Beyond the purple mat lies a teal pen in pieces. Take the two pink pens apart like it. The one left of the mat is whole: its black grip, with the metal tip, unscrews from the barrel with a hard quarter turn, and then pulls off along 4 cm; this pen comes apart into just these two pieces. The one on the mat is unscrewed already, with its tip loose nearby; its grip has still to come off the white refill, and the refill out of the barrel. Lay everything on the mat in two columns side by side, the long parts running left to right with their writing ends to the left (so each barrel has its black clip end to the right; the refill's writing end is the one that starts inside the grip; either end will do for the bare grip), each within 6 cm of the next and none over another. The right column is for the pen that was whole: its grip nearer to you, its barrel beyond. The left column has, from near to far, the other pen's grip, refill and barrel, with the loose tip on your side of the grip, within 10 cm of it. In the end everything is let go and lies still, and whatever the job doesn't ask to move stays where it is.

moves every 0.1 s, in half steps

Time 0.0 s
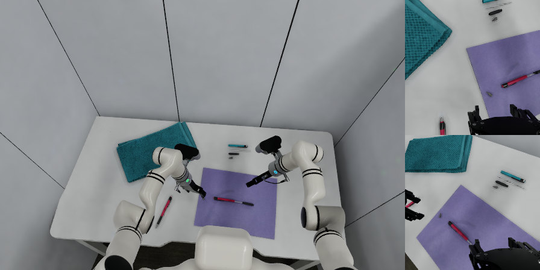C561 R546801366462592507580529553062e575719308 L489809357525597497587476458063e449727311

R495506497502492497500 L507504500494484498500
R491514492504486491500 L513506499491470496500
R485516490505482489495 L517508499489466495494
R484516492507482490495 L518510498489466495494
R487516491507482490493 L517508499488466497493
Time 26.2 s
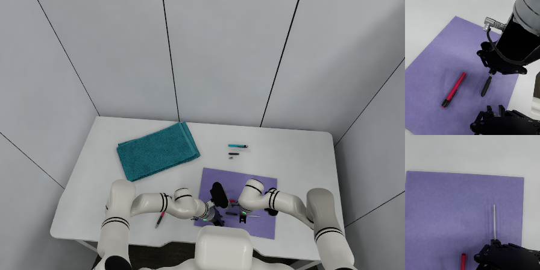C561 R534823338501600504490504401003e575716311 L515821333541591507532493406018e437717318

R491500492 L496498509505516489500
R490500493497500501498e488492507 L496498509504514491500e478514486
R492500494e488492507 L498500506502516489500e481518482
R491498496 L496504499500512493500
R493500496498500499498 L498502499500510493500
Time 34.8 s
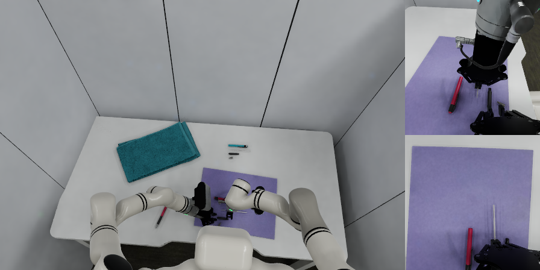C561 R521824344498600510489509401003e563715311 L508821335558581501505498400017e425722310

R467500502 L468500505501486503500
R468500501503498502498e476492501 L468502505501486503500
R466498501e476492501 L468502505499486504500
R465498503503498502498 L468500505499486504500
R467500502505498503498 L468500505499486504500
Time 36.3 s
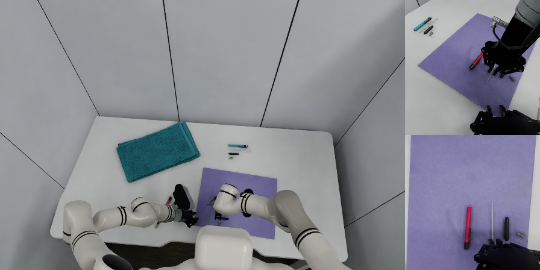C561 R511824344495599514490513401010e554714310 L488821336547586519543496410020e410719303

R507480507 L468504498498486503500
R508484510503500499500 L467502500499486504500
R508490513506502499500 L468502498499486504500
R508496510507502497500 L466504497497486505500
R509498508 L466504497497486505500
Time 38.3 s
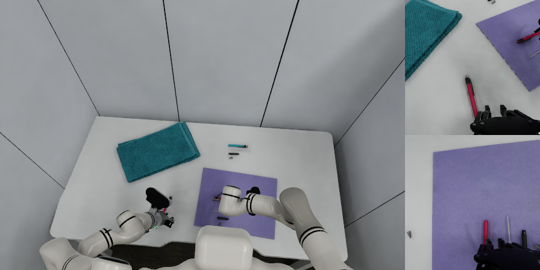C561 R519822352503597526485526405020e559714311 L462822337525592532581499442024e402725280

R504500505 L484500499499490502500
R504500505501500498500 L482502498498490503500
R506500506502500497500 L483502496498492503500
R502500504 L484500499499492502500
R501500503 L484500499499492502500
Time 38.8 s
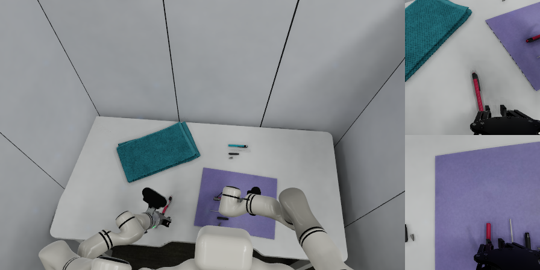C561 R521822353504596527484527405020e559714311 L458822337521592533585499448024e403726278

R501500506503500499500 L485502497499492502500
R501500506503502499505 L487502498499494502500
R501500503503500499505 L488502497499494502500
R500500500 L488500499499494502500
R500500500 L489500498499494502500
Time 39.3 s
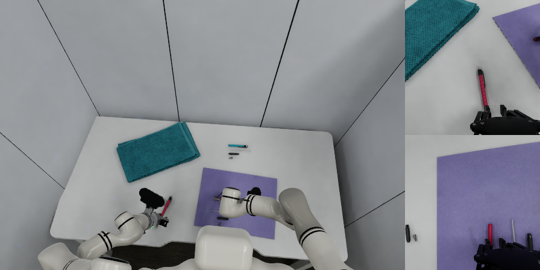C561 R521822354505596529484529406024e559714311 L455822336518593533588500452024e403726277

R502500504 L491500499
R502500504 L492502497500496500500
L493502500
R501500503500502500500 L493500500500496500500
R501500503e502508494 L493500500
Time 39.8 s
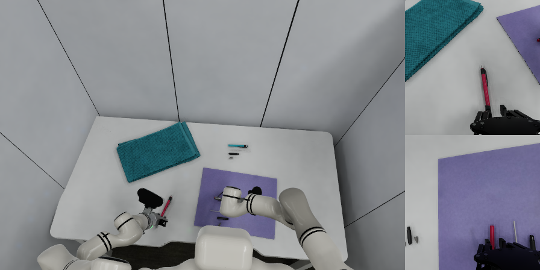C561 R522822355506596529483529406024e559714311 L454822336517593533589500454024e402726276

R499498502e503510495 L491500499499496502500
R502502497501500498500 L491500499
L493502500499496502500
R498502499 L494502498
L493500500500496500500
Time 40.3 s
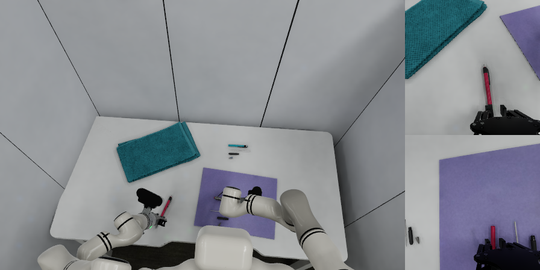C561 R523822355506595530483530406024e559715310 L453822336515593533590501457024e403726276

L491500499
R500500500 L491500499499496502500
R500500500503500499500 L491500499
L493500500
hold
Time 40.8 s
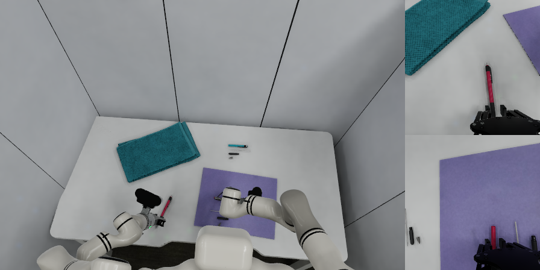C561 R523822355506595530483531406024e559716310 L452822336514593533591501458024e403726275

hold
hold
hold
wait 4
R499506502 L499508497
R499512502 L502516494
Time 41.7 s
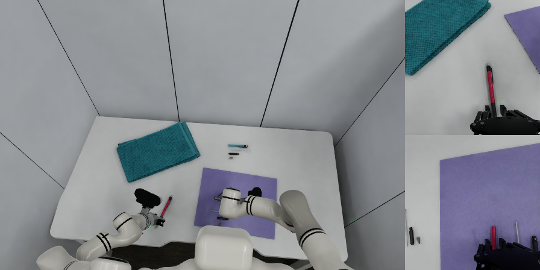C561 R523823356507595531483532407024e559716310 L451822336514593533591501459024e403726275

R499514502 L501522491
R498516499 L504520493
R498516499 L502520497
R497514498 L504520498
R498508499 L503514499
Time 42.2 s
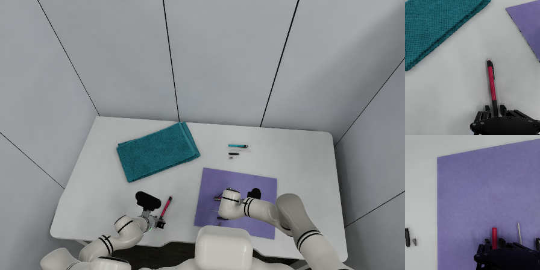C561 R523826356507595531483532407024e556717308 L451827335514593533591501459024e404728274

R498508499499500502490 L503508499500500500489
R500510500499500502490 L503506499500500500489
R500508500500500500492 L506506499500500500491
R498506499 L504506498
R498502499500500500486 L503504499500500500487
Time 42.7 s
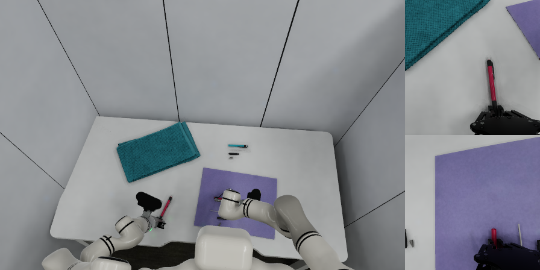C561 R523828356507595531483531406011e555718307 L451828335514593533591501459011e405729274

R497502501499500502488 L501502498500500500488
R500500500500500500491 L501502498500500500492
R500500500500502500491 L504502498498500499492
R500500500500500500491 L504502498498500499492
R500492500 L503490499
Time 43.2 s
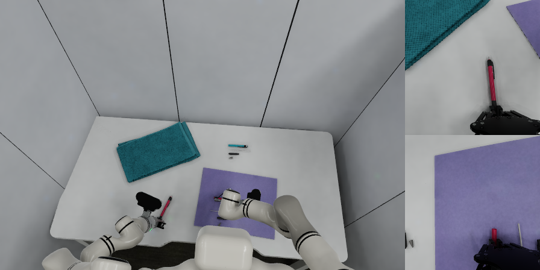C561 R522827355506595530483531406010e555718307 L451828335514593533591501459009e405729274

R500482500 L503480499
R502472504 L499468502
R504464508 L496462502
R504476508 L496476502
R504490508 L496494499
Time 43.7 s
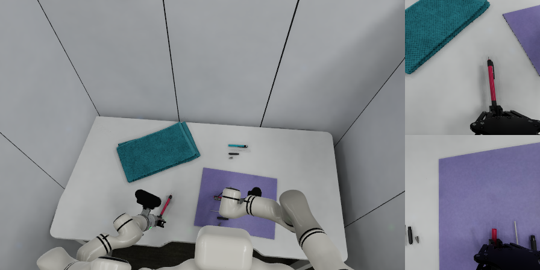C561 R522822355506595530483531406010e559716310 L452822335514593533591501459009e403727274

R502498504
R501498503
R501498503
R501498503
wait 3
R499500502502524508491 L504496501502504501492
R499500502503550517491 L509492501503508502492
R502502497504572522491 L513490502504510501492
R502504494504588527491 L513490502503510499492
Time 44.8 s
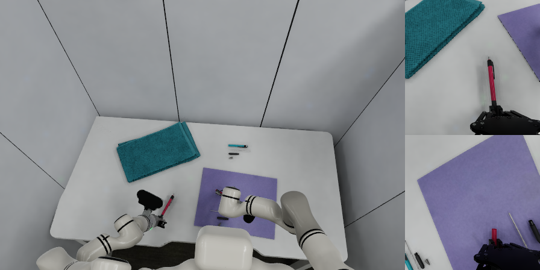C561 R522821357506595531441529424010e559717309 L453821335515593534589502454009e402726274

R500504493504590529491 L512492503503510499492
R499504494504590529491 L514490504503510502492
R499504494504592529491 L515490503504510501492
R500504493504592529491 L517490504503510499492
R500504493504590529491e495502497 L514490504503508499492
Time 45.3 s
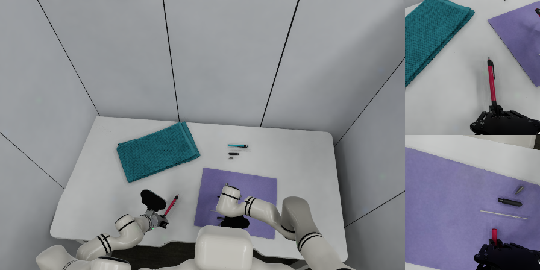C561 R523822356506595530400506501010e558720306 L456819335517592535585504448009e402725275

R499504494504592529491e494500498 L514490504504510501492
R497500501504592529491 L513492502503510502492
R498502499506590528491 L515490503503510502492
R502504494506592528491 L517490504504510501492
R498504496506592530491 L517492504503510499492
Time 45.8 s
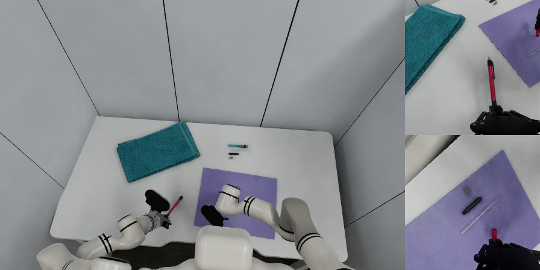C561 R523822356506595530440479578010e557720306 L459817335519592535580506441009e402725277

R499502497506590530491 L516492506503510499492
R498502496504590529491 L517492504504510501492
R501504496503576524491e499498502 L518494502504512501492
R498502499504560519491 L518494502504512501492
R491502496499530512491 L518492505503510499492
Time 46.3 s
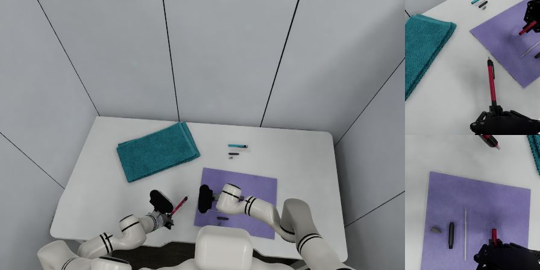C561 R523822356506595530508470595010e558721305 L463816335522591536575508434009e402725278

R483504489496504507491 L517494507503510502492
R477504485494498508491 L518494505503510502492
R477504485493498510491 L521496502503510499492
R480506487493498507491e501490510 L521496502503510499492
R480506487493498507491e498488511 L519496503503510499492
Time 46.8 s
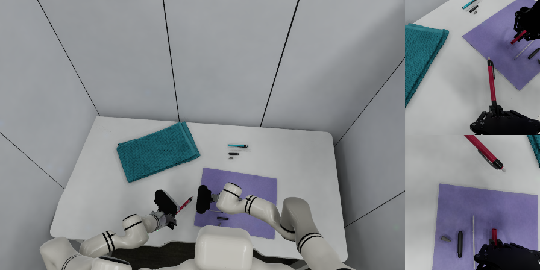C561 R517823352499597525509475596010e558720306 L466815335523590536569511428009e402725280

R477502492494500508492 L519496503504510501492
R481504489496500507492 L519498503504510501492e508508498
R482512491496498507491 L521498502503510499492
R485518490497498505492 L519500501501508498492
R493518493 L518500502503510499492
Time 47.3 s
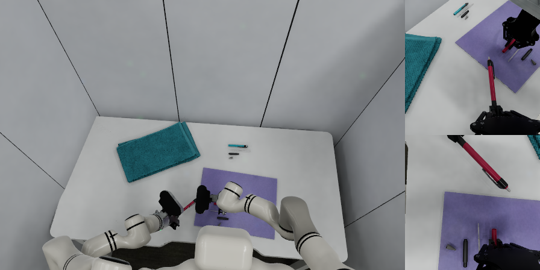C561 R514826351495597522510479597010e556719306 L470815336526590536563513423009e403725281

R493514496 L519498503504510501492
R493508500499500502514 L519498503504510501492
R496502499499500502508 L522500503503510499492
R496486499499500502506 L521500504503510499492
R500476500 L521498502503510499492
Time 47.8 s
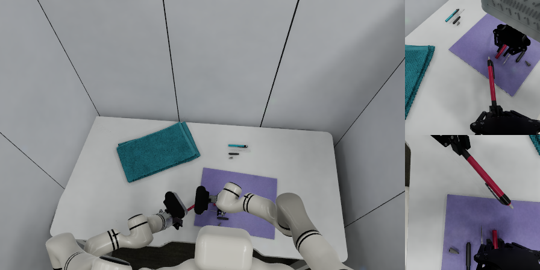C561 R513825350493598521510480597018e556717309 L474815336528589537556516418009e404726283

R504472505 L521498502503510499492
R504476505 L518498502503508499492
R504476501 L519500503503508499492e512510501
R507472497499502502500 L522500503503510502492e511510502
R510472499 L522500500502510501492
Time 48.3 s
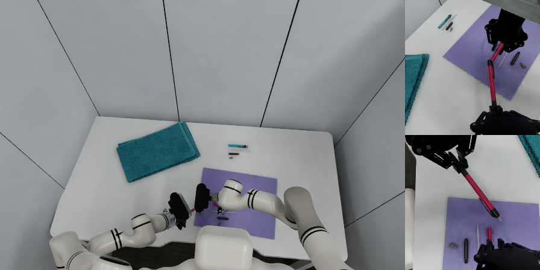C561 R513819349493598520510480597018e561714312 L477815336530588536549518415009e406727285

R517480497498506506500e541480518 L525498502504514501492
R519488489497510512500e555486515 L528498504504516501492
R525490488493512514500 L531500504504516501492
R527494489494510513500 L534498503506516499492
R525496488494512513500 L532498502506516499492
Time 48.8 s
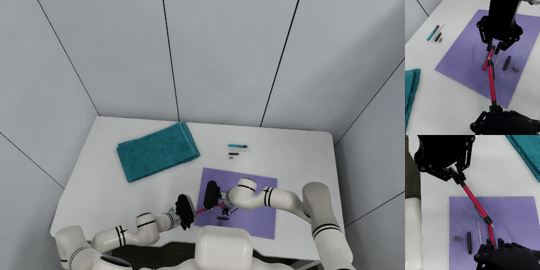C561 R517815346484597517520486597018e574712314 L483815336534587535537522410009e408727289

R523494484494512513500 L531498504506516502492
R524494485494512513500 L531498504506518502492
R524494485493510514500 L534498503504518501492
R524496485493510514504 L531498504504516501492e516506513
R524496485494512513500 L532498502504516501492e516508508
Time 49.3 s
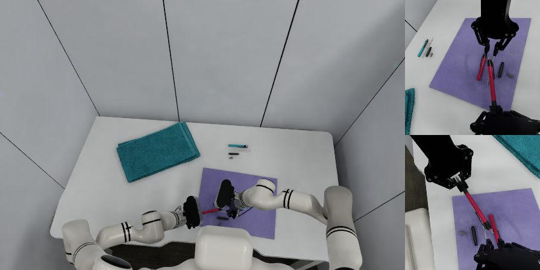C561 R522814342474596514529494595019e587712311 L490815337538586534522527406009e411727293

R523494484494512513500 L533500500504516501492
R523494484494512513500 L532500502504516501492
R524496485494510513500 L533498500506516499492
R524496485494510513500 L532498502506516499492
R524494485493512514500 L532498502504518501492
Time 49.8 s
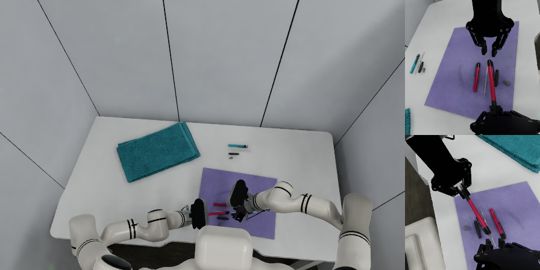C561 R527812338464593512538503593021e598713305 L497815337541585532509531405009e414727297

R524494482493512514500 L534498503506518502492
R525496483494512513505 L534496503506516502492
R523496484494512513505 L533498500504516501492
R523494484494512513500 L532498502504516501492
R523494484494512513500 L532498502504516501492
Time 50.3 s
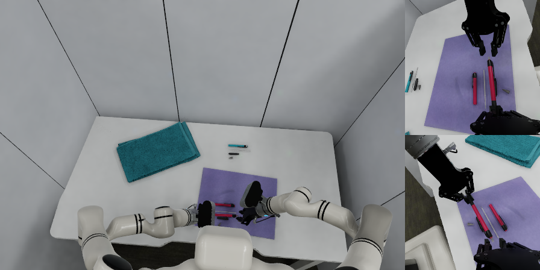C561 R532810334454588511545512588025e607713298 L503815337544585529494535407009e419726302

R523496484493512514500 L533498500504518501492
R523496484491512513500 L533498500504518501492
R517500489494508506500 L532498502506516499492
R508502496 L532496502506516499492
Re501506491 L531498501504516501492
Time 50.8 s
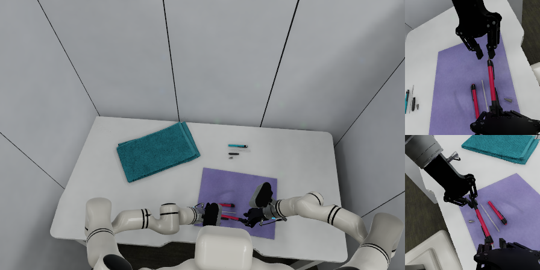C561 R535809332449586510549519585025e612713293 L510815337547584526480539410009e423724308

Re501508491 L532496502504516501492
R499502494 L523498501504510501492
L522498500503510499492
L522500500502512501492
L522496503503510499492
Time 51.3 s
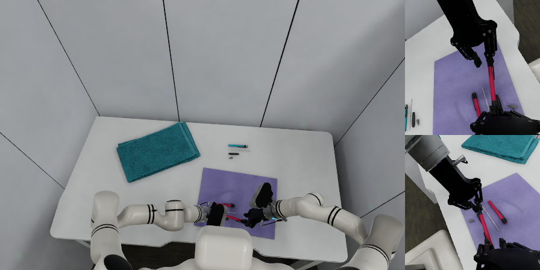C561 R535810332449586510549519585025e612714292 L514815338549584524471541414009e427722312

L522496500504510501492
L520500499504510501492
L520498499503510499492
L517498499500508500492
L516498501502506501492e512504501
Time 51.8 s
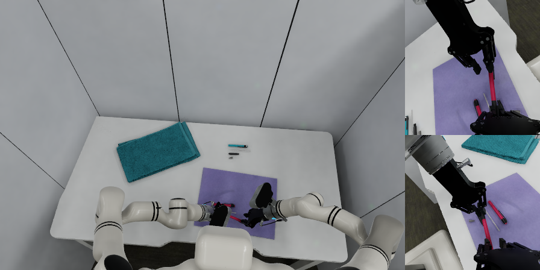C561 R535810332449586510549519585025e612714292 L518815338550584522464543417009e430720314

L516498501503506499492e508508496
L513502494501506498492
L511500498
L512498501500504500492
L513498499500506500492
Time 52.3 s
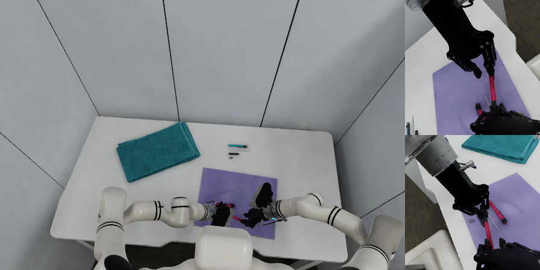C561 R535810332449586510549519585025e612714292 L520815338551584521461544419009e432721314

L512498501
L509498501503504499492e505506496
L510498499e503508495
L508502496
L508500498500504500492
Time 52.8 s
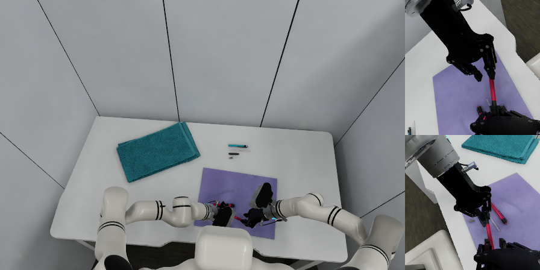C561 R535810332449586510549519585025e612714292 L522815338551584520458545421009e433721314

L507500500
L511498502500504500492
L509498501
L512496501503504499492e503506495
L510498499e503510492
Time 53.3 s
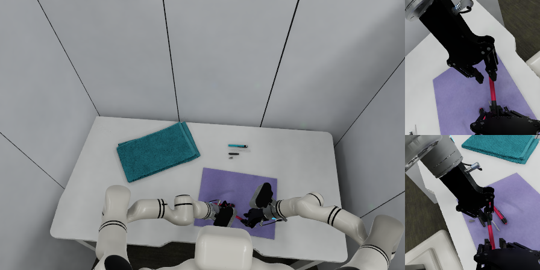C561 R535810332449586510549519585025e612714292 L523815338551584520456545423009e435720315

L508502496500502500492
L506502499
L506500499
L506498499
L506498499
L506498499
L504498498
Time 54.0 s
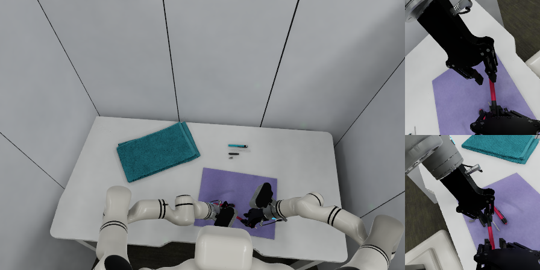C561 R535810332449586510549519585025e612714292 L523815338551584519455545423009e435721315

hold
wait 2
R495508504
R489516505
R485518504
R483518503
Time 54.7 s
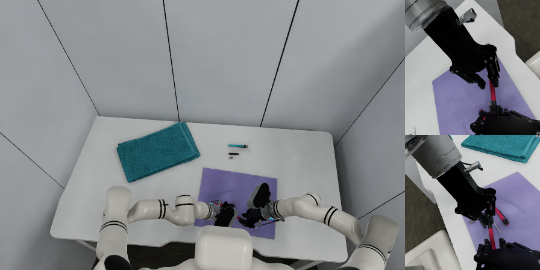C561 R533812332449586510549519585025e609716292 L524815338551584519455545423009e435721315

R485518504
R485520504
R489512502501500503475
R494504501499500502475
R500500500500502500486
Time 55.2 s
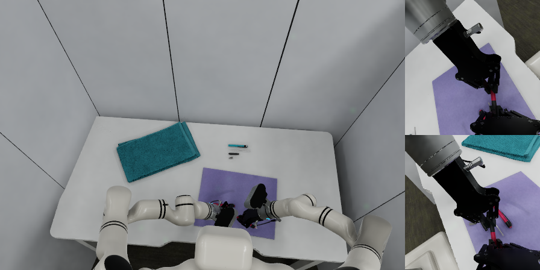C561 R531815333449585510549519585010e607718293 L524815338551584519455545423009e435721315

R500500500500502500491
R500500500500500500492
R500500500500500500492
R502500501505494496492 L500500500496496502492
R502500501509490494492 L498500499489490505492
